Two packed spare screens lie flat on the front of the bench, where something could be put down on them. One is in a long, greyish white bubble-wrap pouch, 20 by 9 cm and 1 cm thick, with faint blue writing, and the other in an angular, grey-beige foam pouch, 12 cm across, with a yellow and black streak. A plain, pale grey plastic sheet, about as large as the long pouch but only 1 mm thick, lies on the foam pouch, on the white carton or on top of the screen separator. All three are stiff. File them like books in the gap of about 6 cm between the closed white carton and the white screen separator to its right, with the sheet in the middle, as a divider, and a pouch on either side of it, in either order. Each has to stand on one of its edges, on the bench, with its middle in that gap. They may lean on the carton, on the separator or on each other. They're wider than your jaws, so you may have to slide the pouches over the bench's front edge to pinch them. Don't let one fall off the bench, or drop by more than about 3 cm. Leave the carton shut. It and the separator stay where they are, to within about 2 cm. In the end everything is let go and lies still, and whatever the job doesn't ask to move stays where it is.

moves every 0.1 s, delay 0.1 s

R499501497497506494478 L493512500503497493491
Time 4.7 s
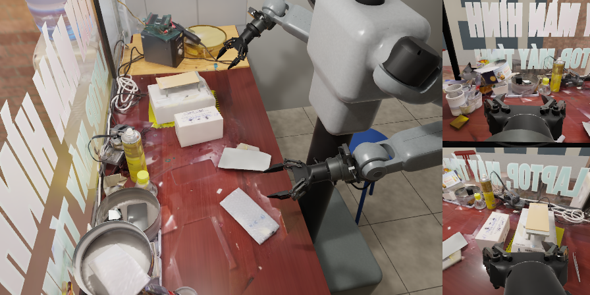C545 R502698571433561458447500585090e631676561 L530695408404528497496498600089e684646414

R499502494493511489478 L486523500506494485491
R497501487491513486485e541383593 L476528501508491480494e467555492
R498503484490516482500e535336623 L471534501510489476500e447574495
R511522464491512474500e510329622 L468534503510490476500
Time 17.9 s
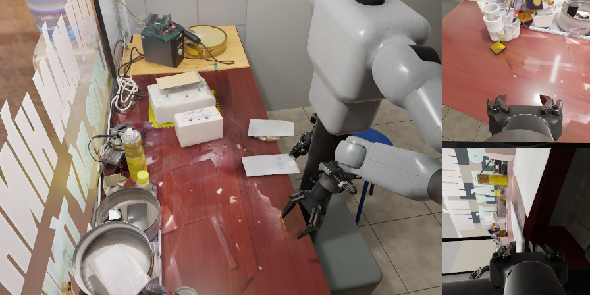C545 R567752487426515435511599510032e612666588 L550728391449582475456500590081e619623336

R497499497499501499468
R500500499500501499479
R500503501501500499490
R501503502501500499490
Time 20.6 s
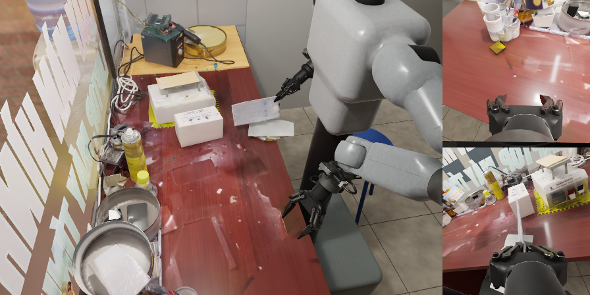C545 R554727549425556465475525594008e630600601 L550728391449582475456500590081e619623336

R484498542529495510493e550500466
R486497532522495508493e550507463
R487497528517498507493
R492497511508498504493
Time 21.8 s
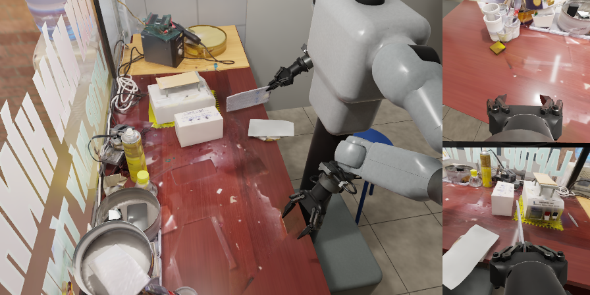C545 R549727565420557480467487594008e647601588 L550728391449582475456500590081e619623336

hold
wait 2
R485501494
R470502489
R449500481500501502493e498534504
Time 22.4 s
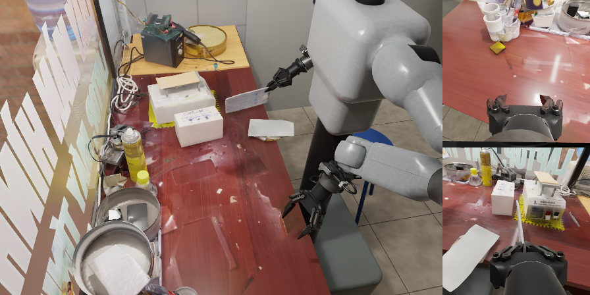C545 R546728564421558481467487594008e647604589 L550728391449582475456500590081e619623336

R437501477e493545506
R428497474499501504493
R429498472499500503493
R435499472
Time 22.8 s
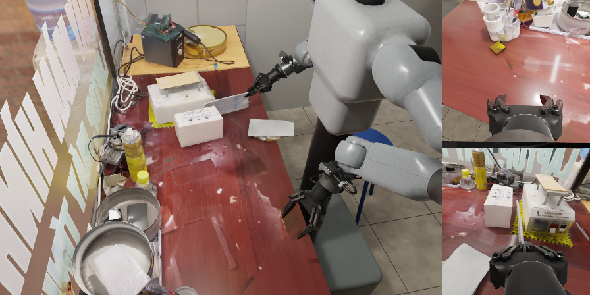C545 R519730555421558483470486594008e641622593 L550728391449582475456500590081e619623336

R439498473
R452501475
R463503476
R477506482
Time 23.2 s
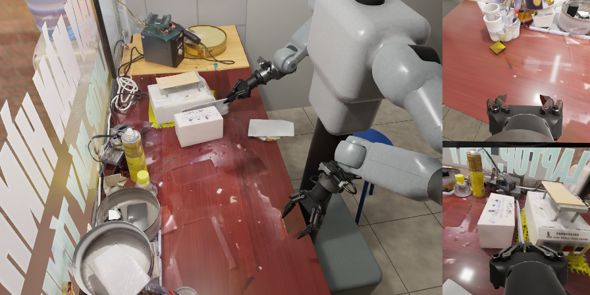C545 R501731547420557483469486594008e631637596 L550728391449582475456500590081e619623336

R485506487
R494506495500501500514
R499503498500500500509
R501502499500500500506
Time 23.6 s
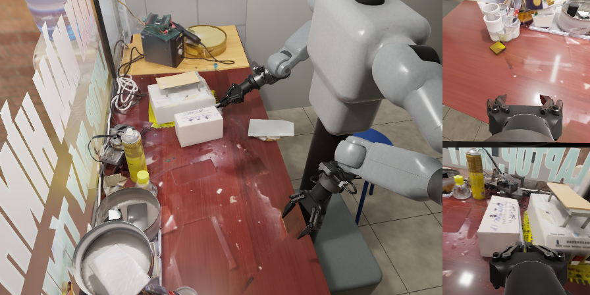C545 R496732543419556482470486594013e627645595 L550728391449582475456500590081e619623336

R502502500
R502502500
R502502500
R502502500
hold
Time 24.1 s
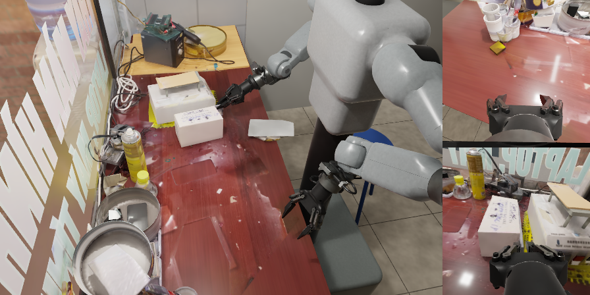C545 R496733543419556482470486594016e627645595 L550728391449582475456500590081e619623336

hold
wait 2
R511493503
R522485505
R531483506497501499500
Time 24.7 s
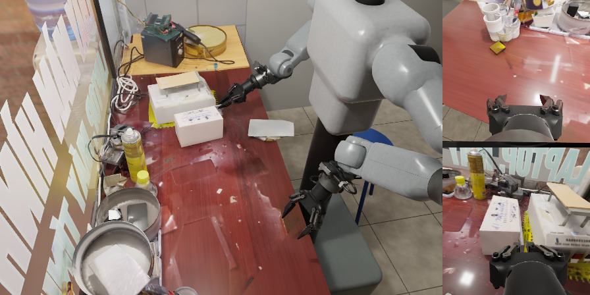C545 R499731543419556482470486594016e629641595 L550728391449582475456500590081e619623336

R536484505495502499500
R546494502486505498510
R554502497476508497510
R561509500473511495508
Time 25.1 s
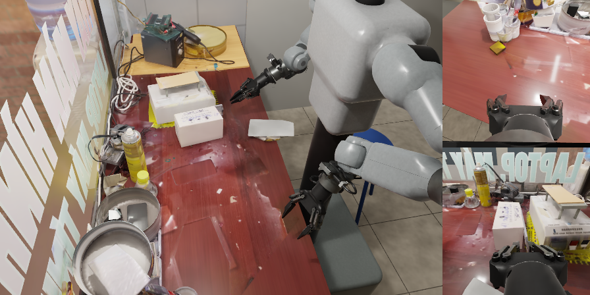C545 R517725542418551475475508597024e641627592 L550728391449582475456500590081e619623336

R564511499473511495500
R565511497472511495500
R564511497472511495500
R563511497472510495500
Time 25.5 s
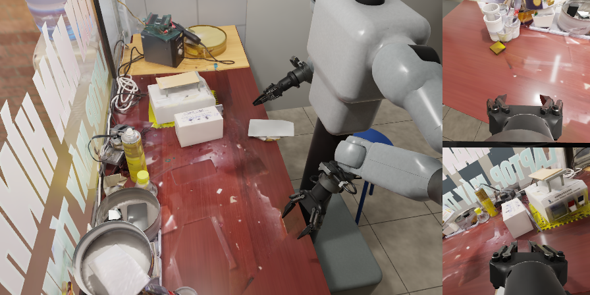C545 R538727540416543468489545589027e650619585 L550728391449582475456500590081e619623336

R563511496472510495500e522498475
R562511496472511496500e524505470
R560510497472512496500
R554516495472511496500
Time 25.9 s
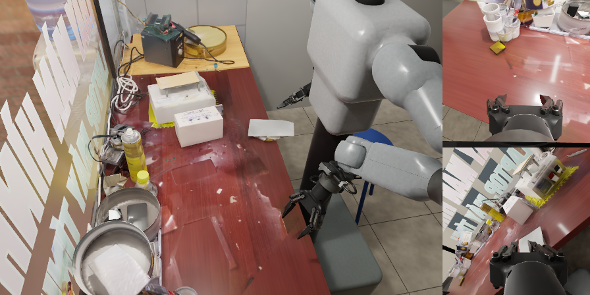C545 R563729538413532463503579562027e657619577 L550728391449582475456500590081e619623336

R548521495471511497500
R534533494473510497500
R522542495475509497500
R510537495480508499500
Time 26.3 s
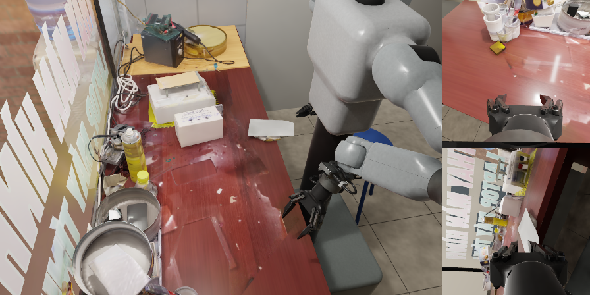C545 R582741536408520465515597518027e659633569 L550728391449582475456500590081e619623336

R505532495486506499500e487542491
R500517497493503500500e490523498
R498506498
R498500501
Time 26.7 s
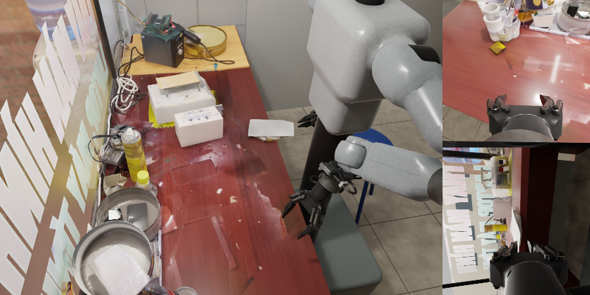C545 R584749535407517468516599505027e656645566 L550728391449582475456500590081e619623336

hold
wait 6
R492499497499498500500
R483498495499497500500
R478498494
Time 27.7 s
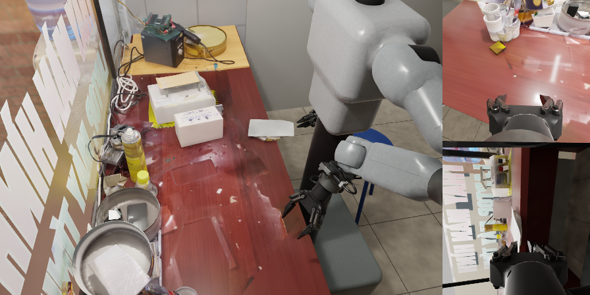C545 R581749534407517466516599505027e655645567 L550728391449582475456500590081e619623336

R478498493
R481498493
R482498495
R489499498501499500473e496500506
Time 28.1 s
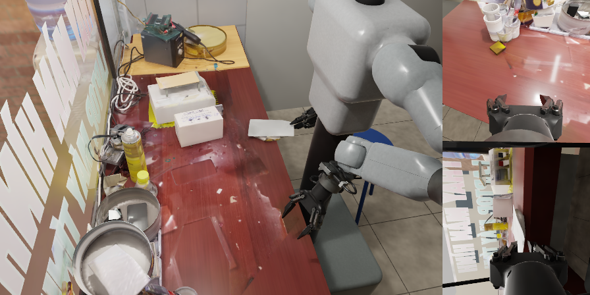C545 R574749531408517465516599504027e654645569 L550728391449582475456500590081e619623336

R495499500501499500473e497500505
R500500500500499500484
R502502500
R502502500
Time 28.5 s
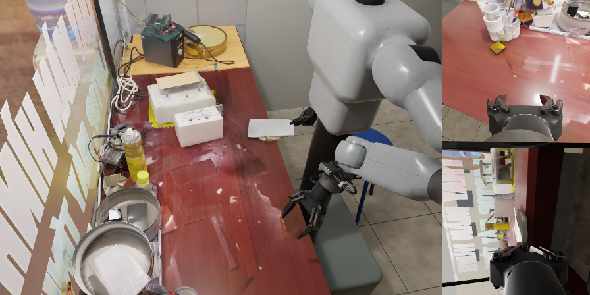C545 R572748531408516465515599505003e653645570 L550728391449582475456500590081e619623336

R502503500
R502502500
R502502500
R502502500
R502502500
R502502500
R501502500
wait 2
R501486500
R501471500
R492459503503500501498
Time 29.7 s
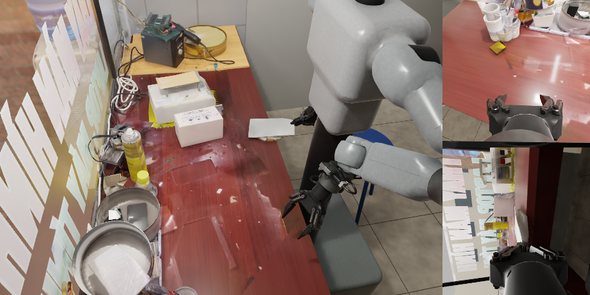C545 R572745531408517464516598505002e654642571 L550728391449582475456500590081e619623336

R481455507506499503500
R463450511511497506500
R451450513515496506500
R444447514517495507500
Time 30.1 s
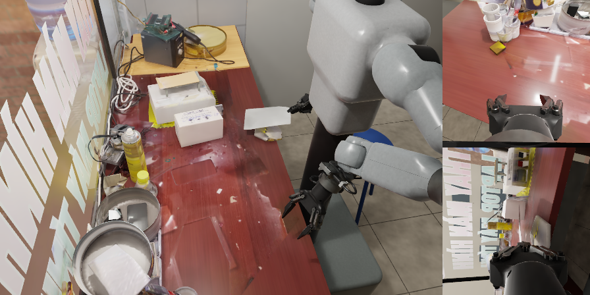C545 R564730534409521465515597519001e654627578 L550728391449582475456500590081e619623336

R444447513517494507500e478463532
R443449512520493508500e474466532
R443453509524491509500
R448463508527490510500
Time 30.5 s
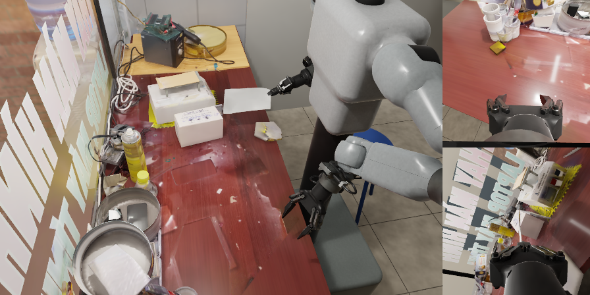C545 R542714541410526465506587549001e647613589 L550728391449582475456500590081e619623336

R453473506529490510500
R459483505530490509500e502502498
R463487503530490510500e511511491
R462488509530492511500
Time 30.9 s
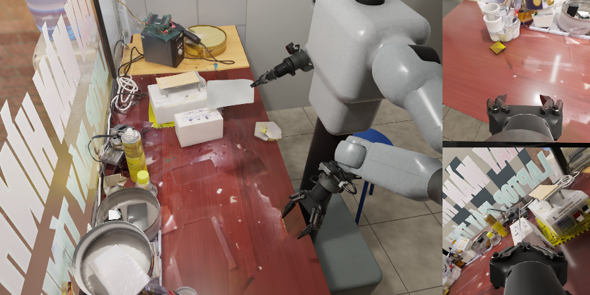C545 R524708545412534466487551585001e642610594 L550728391449582475456500590081e619623336

R463490506530491510500
R463490503530490510500e497519501
R464490502529490510500e497522501
R469489503523493509500
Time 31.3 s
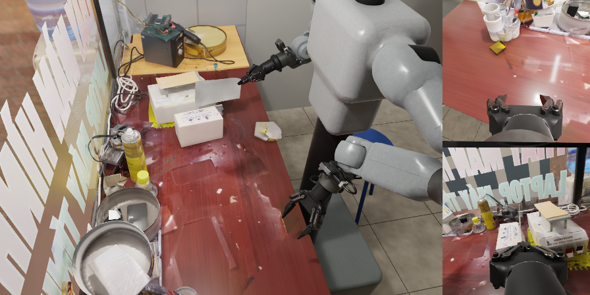C545 R513708549412539471473511596001e641615594 L550728391449582475456500590081e619623336

R476491499517494507500
R487493496508496504500
R494494495
R497495495
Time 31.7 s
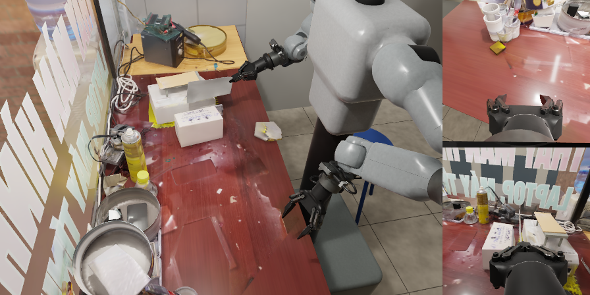C545 R506707550411539475468489594001e639619595 L550728391449582475456500590081e619623336

R497495495
R497495496
R497495496
R498497496
R499498497
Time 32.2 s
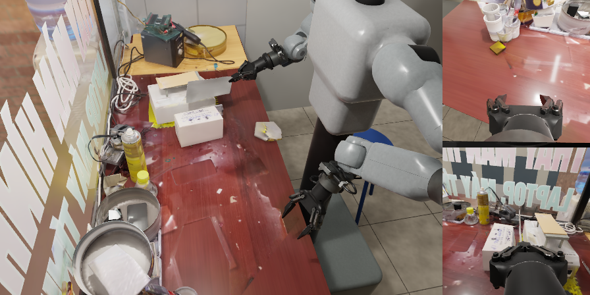C545 R506706550411538474467489594001e639619595 L550728391449582475456500590081e619623336

hold
hold
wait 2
R496516501
R492531501500501500500
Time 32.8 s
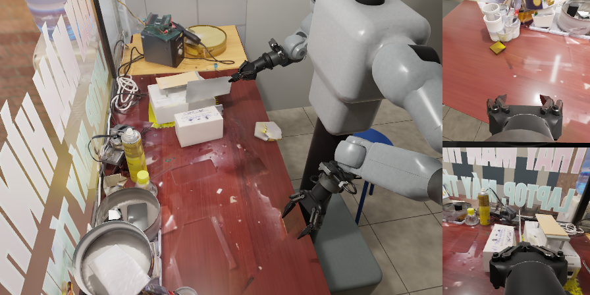C545 R505707549411538473467489594001e638623595 L550728391449582475456500590081e619623336

R488547501
R486554499
R487549497
R490541495
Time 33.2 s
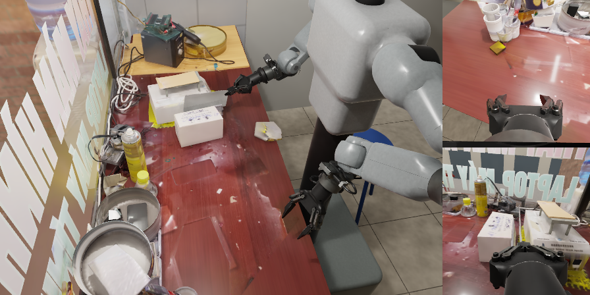C545 R501727549411538474467489594001e632637595 L550728391449582475456500590081e619623336

R494527495
R498519496
R500509497499501500514
R501504499499501500509
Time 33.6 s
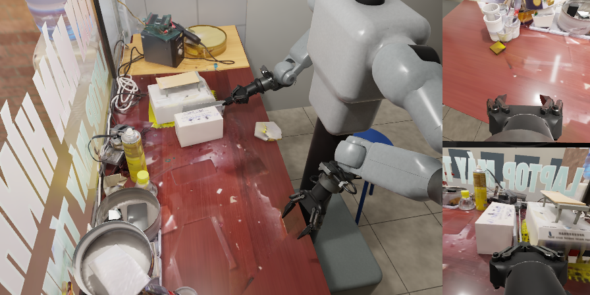C545 R499735548411538474468489594002e630645593 L550728391449582475456500590081e619623336

R501501500499500500506
R501502500
hold
hold
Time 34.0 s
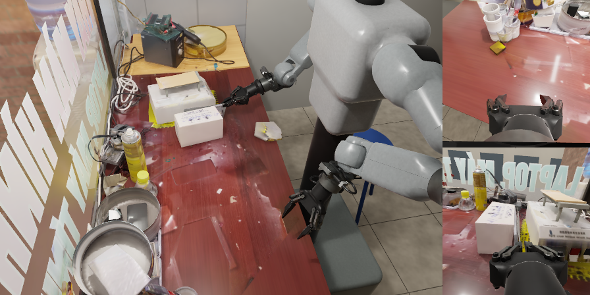C545 R499735548411537474468490594009e630645593 L550728391449582475456500590081e619623336

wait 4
R513494504
R527489508
R537491509504499502500
R540493507507497504500
R546502499513492509525
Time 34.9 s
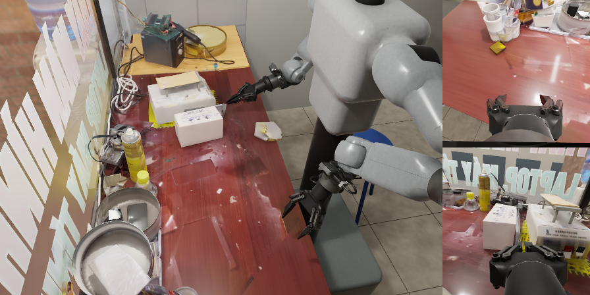C545 R510731549410535473466485593009e636639592 L550728391449582475456500590081e619623336

R549509495519488514525
R554516493520488515517
R554515493521488517500
R552515494522488517500
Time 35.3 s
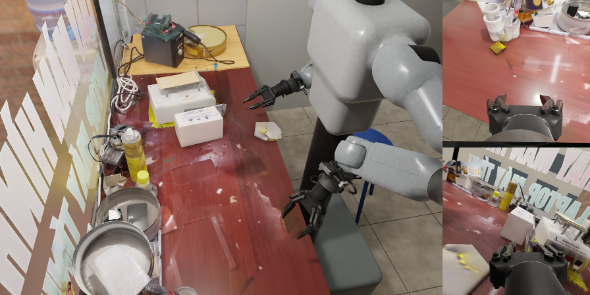C545 R530733544410523462456452576033e645639584 L550728391449582475456500590081e619623336

R550514495522487518500e496508499
R551514489522484517500e493511502
R549516489522485517500
R542518490522486518500
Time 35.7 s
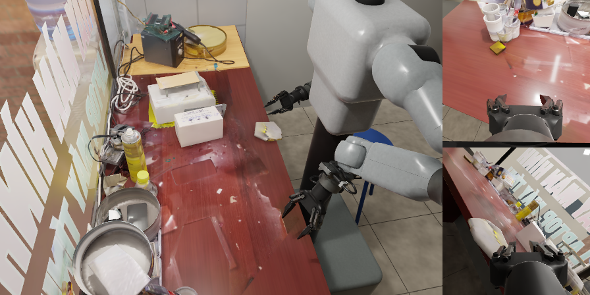C545 R554738539416512447463416540033e645645580 L550728391449582475456500590081e619623336

R536521490522486518500e480517510
R526524491521485517500e475519513
R522527489522483516500
R511521494517488514500
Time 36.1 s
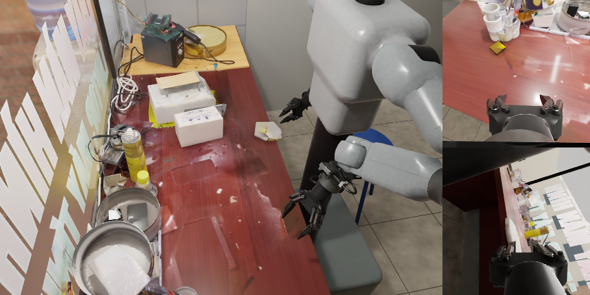C545 R566746535425510435480402508033e640651581 L550728391449582475456500590081e619623336

R507516495512491510500
R503509498506496506500
R500502500
Re497499504
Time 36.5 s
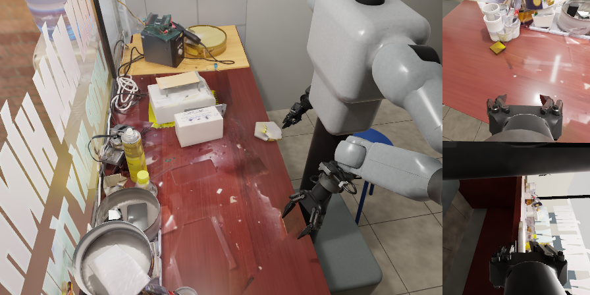C545 R568751534430511429492401492033e637656581 L550728391449582475456500590081e619623336

Re497498504
hold
hold
hold
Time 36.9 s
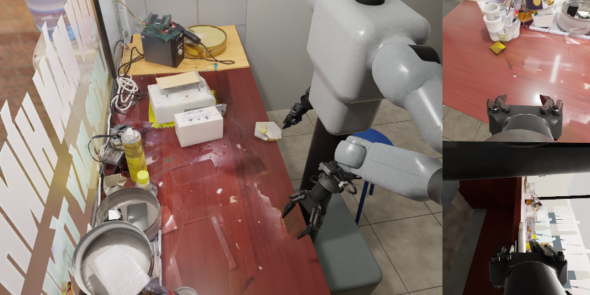C545 R569752534430511429492401492033e636656582 L550728391449582475456500590081e619623336

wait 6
R490501492501499499500
R481501483
R479497480
R481498482e494504503
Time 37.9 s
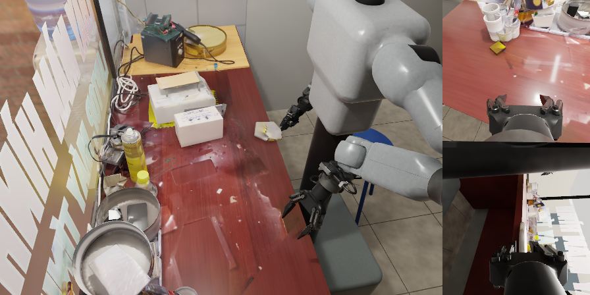C545 R563752528431513429491401491033e635656582 L550728391449582475456500590081e619623336

R488498489499499501466e494502503
R498498495499498500466
R500500500500500500478
R501503502501500499488
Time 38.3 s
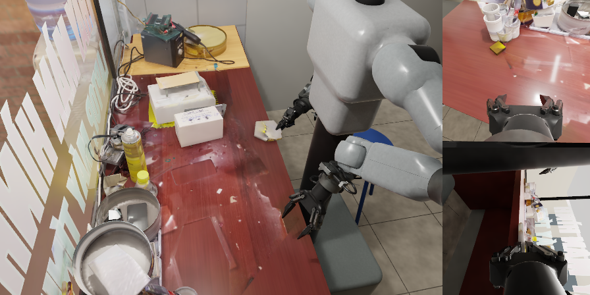C545 R560751525432511428493401492012e634656583 L550728391449582475456500590081e619623336

R501503502501500499488
R501503502501500499488
R501503502
R501503502
R501503502
R501503502
R501503502
R501503502
R501503502
R501503502
R500490503499501498490
R499477504498502497490
R492470509493508492490
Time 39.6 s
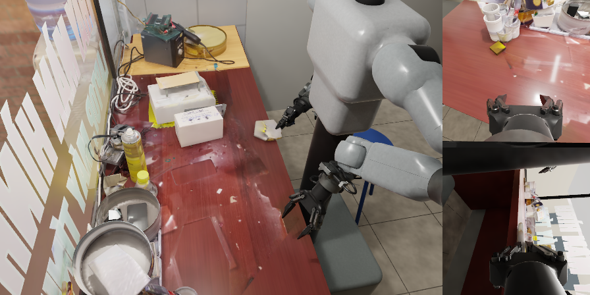C545 R560749526431512429490401493012e635653584 L550728391449582475456500590081e619623336

R484468513487513486490
R481466515483515484490e508466513
R480465517482516483490e505462515
R481467515481515481490
